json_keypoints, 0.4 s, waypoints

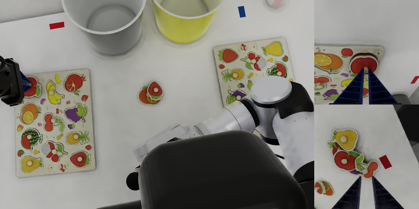R 187 1 47, 12 -12 -99, -84 51 -17, 25. L 463 338 30, 13 -14 -98, 99 2 13, 11. Camera 104 31 1112, 21 -4 -98, -20 -98 0
{"right": {"points": [173.0, 16.2, 165.4, 206.2, -10.1, 50.9, 168.5, 12.7, 43.4]}, "left": {"points": [447.2, 354.8, 147.9, 478.3, 337.8, 32.2, 447.3, 337.3, 28.2]}}

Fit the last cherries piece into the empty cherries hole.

{"right": {"points": [174.8, 14.5, 159.0, 208.1, -12.1, 44.6, 169.9, 11.1, 37.1]}, "left": {"points": [446.1, 356.0, 145.5, 472.6, 338.8, 29.3, 452.8, 338.6, 26.5]}}
